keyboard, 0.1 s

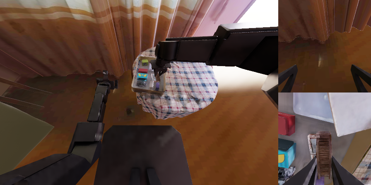R 118 376 348, 0 100 0, 100 0 8, 25. L -237 500 398, -8 51 86, 99 14 1, 99. Base. Camera 418, 0 87 50, 100 0 0

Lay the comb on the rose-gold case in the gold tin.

R> f3 x12
